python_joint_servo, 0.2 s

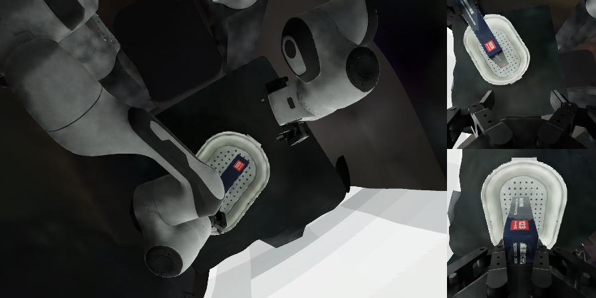R joints 9 11 -1 -118 23 122 14, 540 -112 190, -13 32 -94, -91 -42 -2, 31. L joints -14 -18 5 -138 -22 120 52, 429 112 294, -4 -34 -94, -99 10 0, 85. Camera 485 -47 1252, -5 2 -100, 45 89 0
right.servo_j([0.164, 0.198, -0.024, -2.068, 0.404, 2.134, 0.238])
right.gripper.move(0.031)
left.servo_j([-0.240, -0.311, 0.084, -2.414, -0.376, 2.091, 0.914])
left.gripper.move(0.085)

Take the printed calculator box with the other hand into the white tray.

right.servo_j([0.161, 0.210, -0.026, -2.055, 0.401, 2.115, 0.232])
right.gripper.move(0.000)
left.servo_j([-0.241, -0.312, 0.084, -2.417, -0.376, 2.095, 0.915])
